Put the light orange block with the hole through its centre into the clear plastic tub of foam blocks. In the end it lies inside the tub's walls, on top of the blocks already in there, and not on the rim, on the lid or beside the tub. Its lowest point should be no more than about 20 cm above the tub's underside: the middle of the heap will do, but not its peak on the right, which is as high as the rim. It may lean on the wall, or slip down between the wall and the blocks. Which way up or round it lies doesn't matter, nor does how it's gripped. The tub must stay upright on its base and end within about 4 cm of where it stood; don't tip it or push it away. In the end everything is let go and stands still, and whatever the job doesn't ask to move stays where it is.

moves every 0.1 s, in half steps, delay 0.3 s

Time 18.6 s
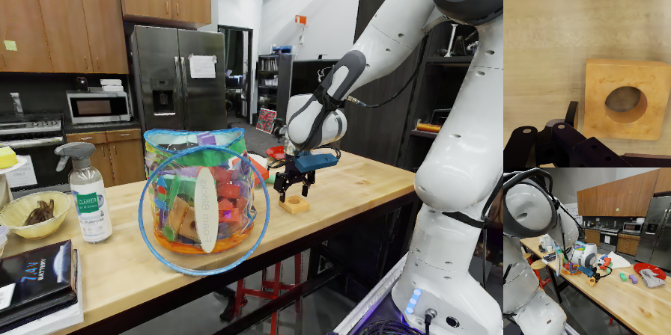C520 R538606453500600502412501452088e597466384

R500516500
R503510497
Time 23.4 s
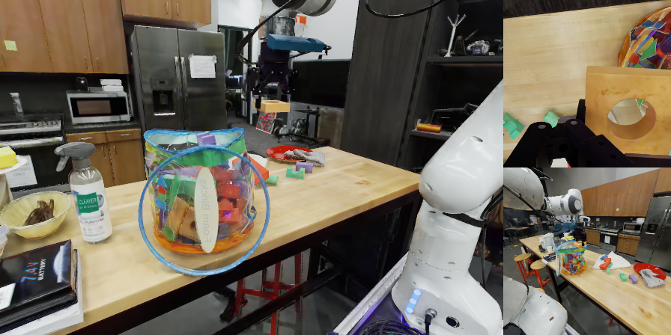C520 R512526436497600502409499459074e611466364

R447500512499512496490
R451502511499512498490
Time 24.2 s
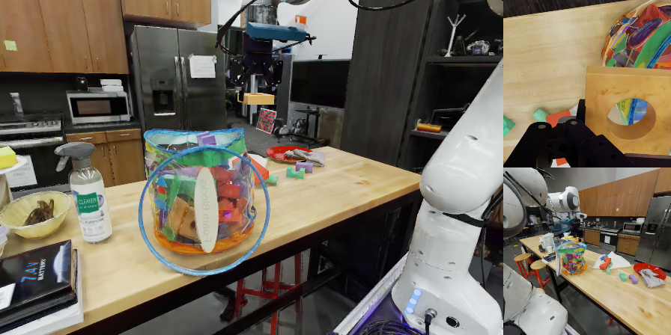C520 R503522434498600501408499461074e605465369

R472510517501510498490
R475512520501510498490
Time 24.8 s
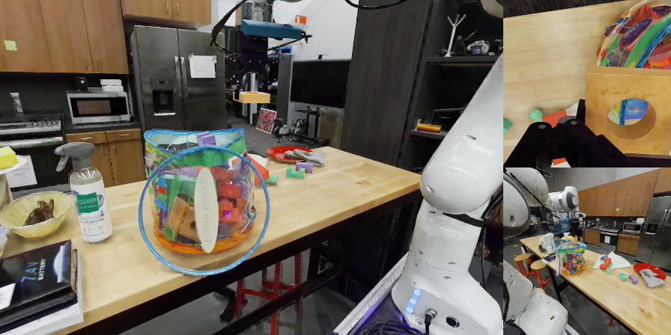C520 R501521433498600501408499461074e604465370

R485508519501506498490
R492504515
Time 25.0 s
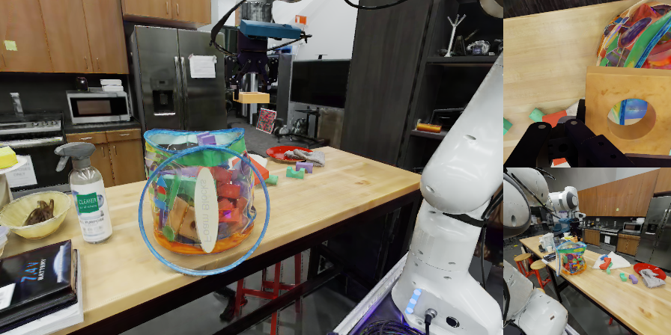C520 R500522433498600501407499463074e603465371

R498500509
R503496503
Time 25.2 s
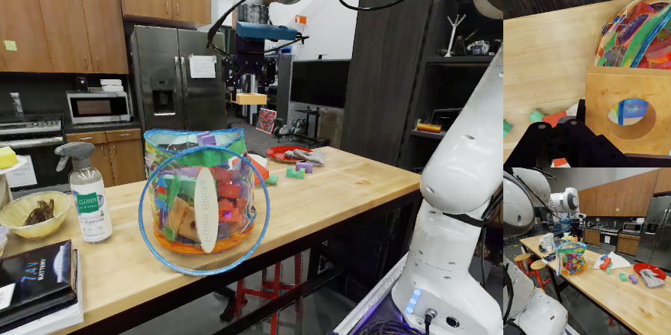C520 R498523434499600500406499465074e601465372

R504496499
R506496498
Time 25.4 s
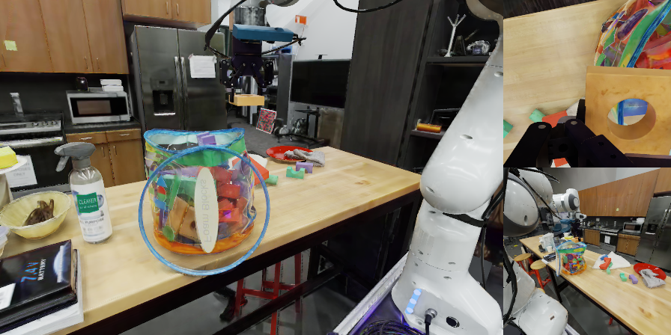C520 R498523435500600500406500466074e600465373

R506500498
R508500498
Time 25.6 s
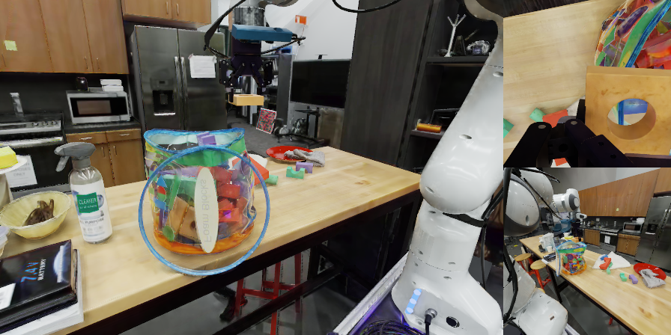C520 R497523435500600501406500466074e600465373

R508500498
R505500496
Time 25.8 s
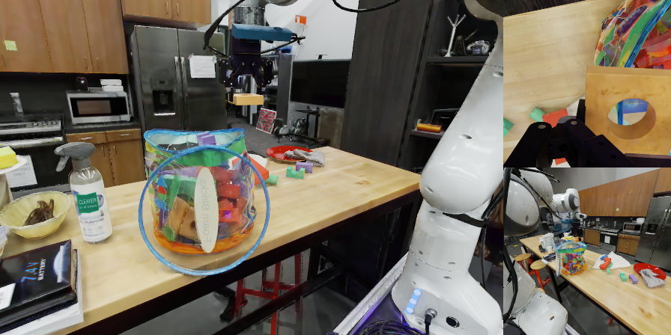C520 R497522436499600501406500466074e600465373

R505502496
R505504496
R505504496
R504504499
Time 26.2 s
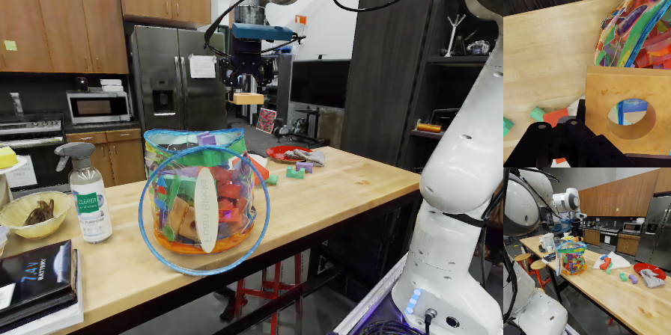C520 R498522435499600501406500466074e600465373

hold
hold
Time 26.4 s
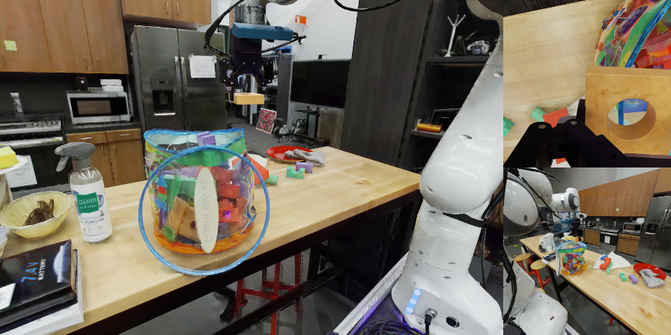C520 R498522435499600501406500466074e600465373

hold
hold
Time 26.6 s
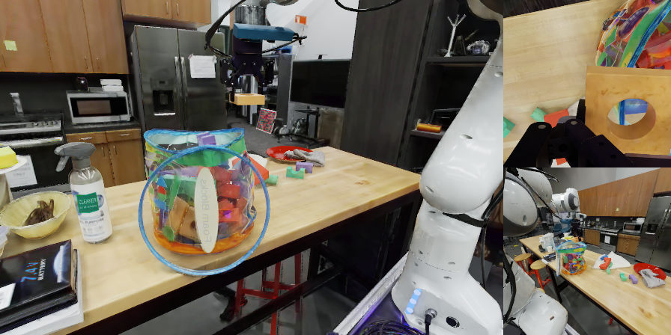C520 R498523435500600501406500466074e601465373

hold
R474500491
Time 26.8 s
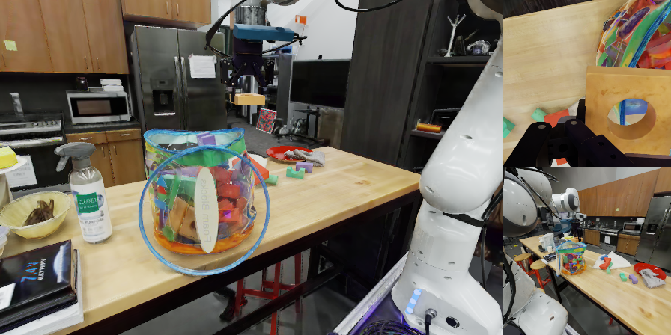C520 R498523435500600501406500466074e601465372

R451500482
R423504473
R403506469
R393508472
R390514475498504499490
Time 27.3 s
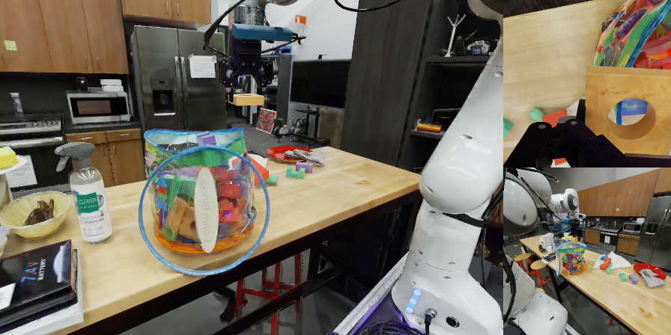C520 R496523433499600502406500465074e600465373

R386518476
R389522477
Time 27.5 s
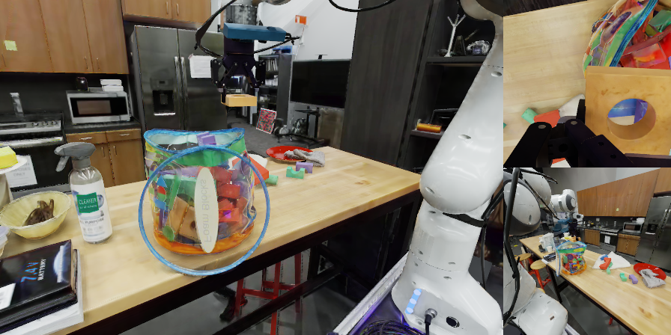C520 R491523430499600502406500465074e598466374

R393534478
R397544479
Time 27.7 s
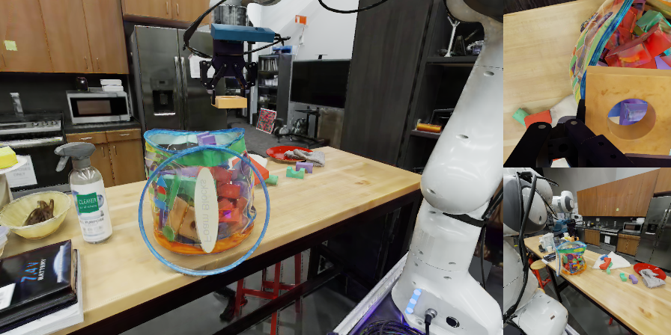C520 R483525427499600502406500465074e593466377

R404550481
R416564484
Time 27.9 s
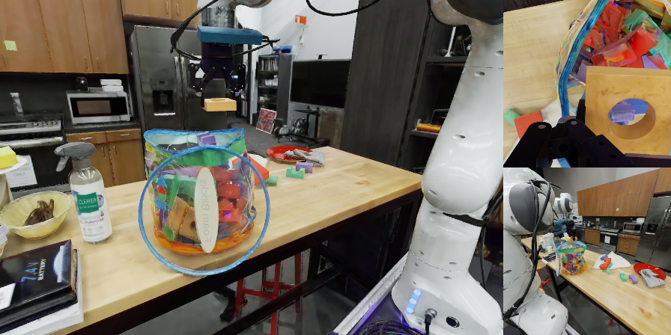C520 R477527425499600502406500465074e589467380

R428578488
R441582491498506499490
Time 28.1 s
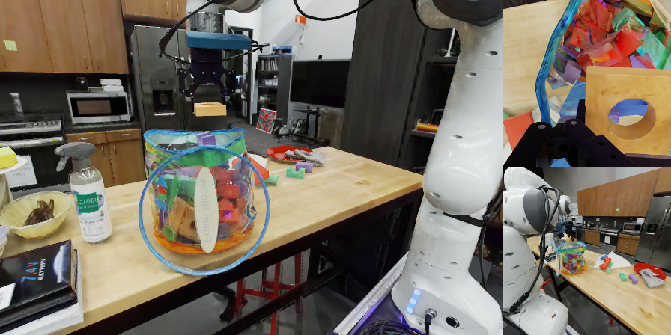C520 R473529423499600502406500465074e586468382

R454588493
R467586495
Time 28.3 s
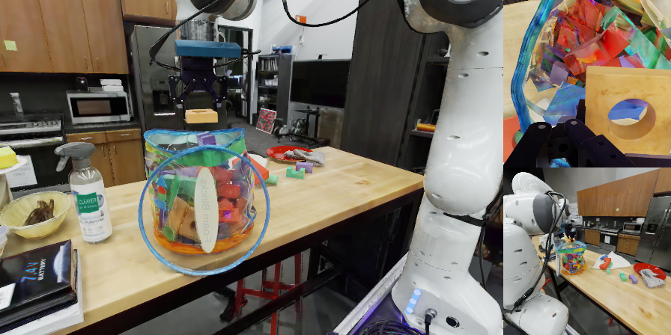C520 R467535422499600501406500465074e581469385

R477580494
R484568494
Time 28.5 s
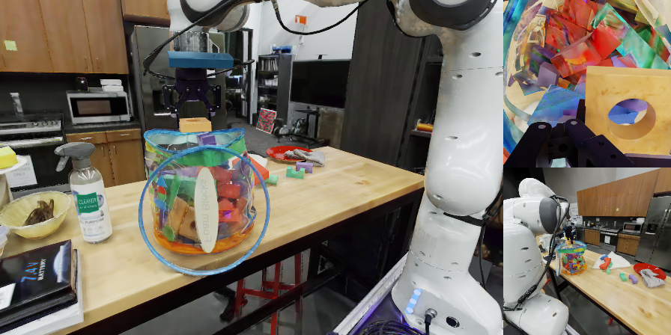C520 R464539422500600501406500466074e579470386

R488550495
R490542495
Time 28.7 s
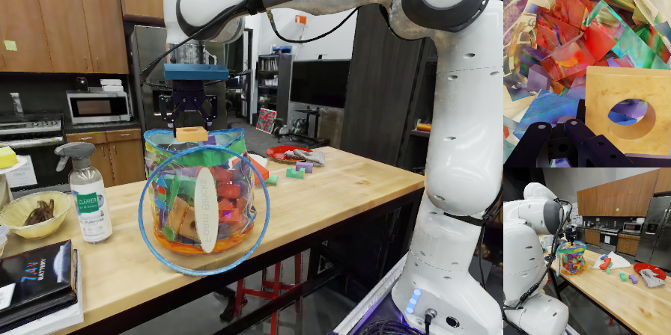C520 R462547421500600500406500466074e577471387

R490536495
R491534497
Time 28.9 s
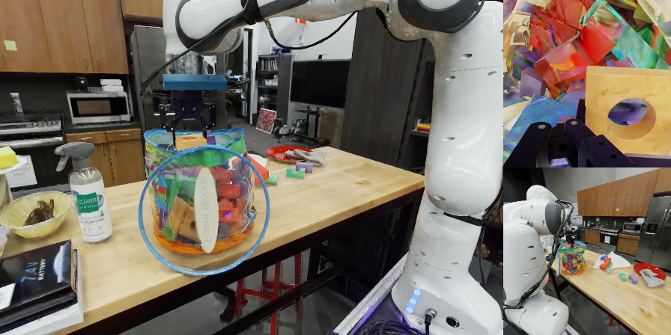C520 R462551421500600500406500466074e576472388

R491532497
R489532497
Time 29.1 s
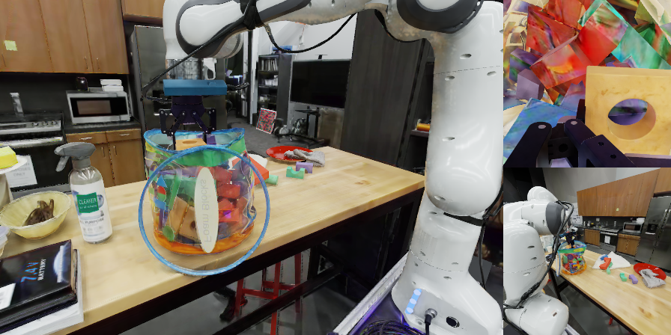C520 R462553421500600500406500466074e576472388

R489530497
R489530497
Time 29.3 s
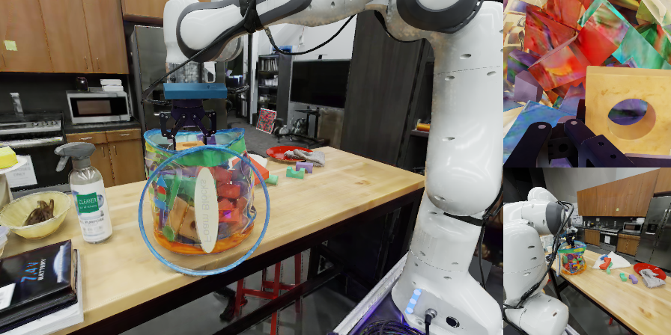C520 R462555421500600500406500466074e576472388

R489528497
R491522497
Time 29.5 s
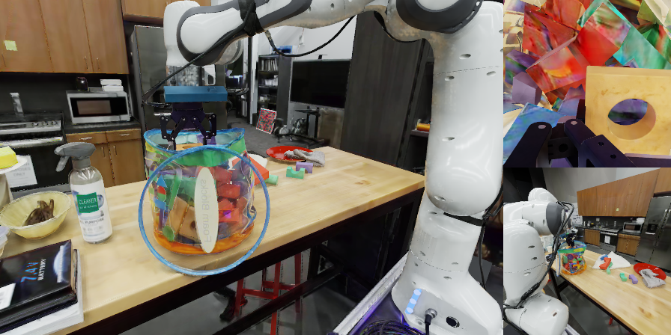C520 R462556421500600500406500466074e576472388

R491516497
R491512497
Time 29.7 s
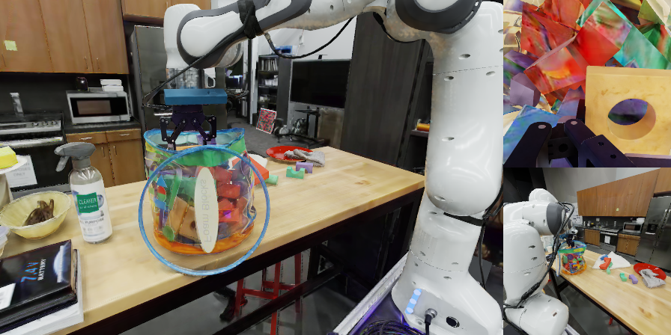C520 R462558421500600500406500466074e576472388

R489510497
R489510497
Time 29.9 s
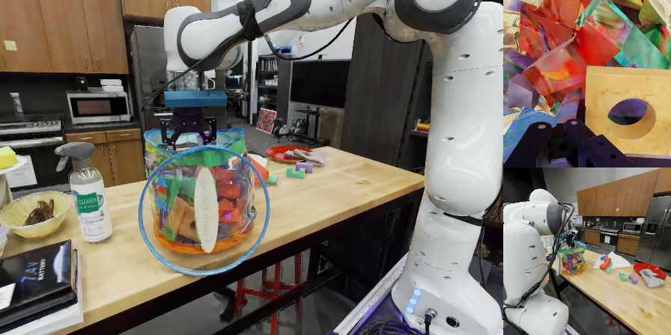C520 R462558421500600500406500466074e576472389

R491510498
R492506500
